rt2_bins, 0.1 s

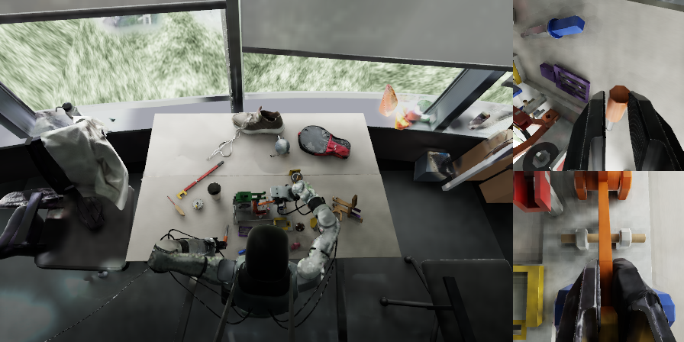R 327 -40 62, -8 60 -80, 99 13 0, 9. L 122 167 52, 26 -45 -85, -12 86 -50, 15. Camera -92 37 1154, 46 1 -89, 7 -100 2

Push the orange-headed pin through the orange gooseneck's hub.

0 128 128 128 128 128 128 255 131 121 130 121 127 129 255
